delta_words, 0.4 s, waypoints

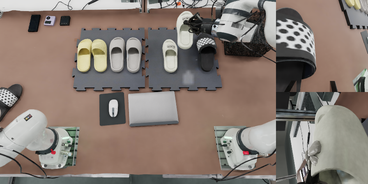R 255 761 674, -67 44 59, 33 90 -29, 4. L -912 929 233, 79 59 16, 61 -74 -29, 51. Camera 1036, -2 95 32, 100 2 0

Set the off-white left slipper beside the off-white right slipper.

R left 160 down 52 near 53 tipnear 2 ccw 3 tipleft 3 close 4 L right 1 down 1 near 2 tipnear 1 ccw 2 close 1
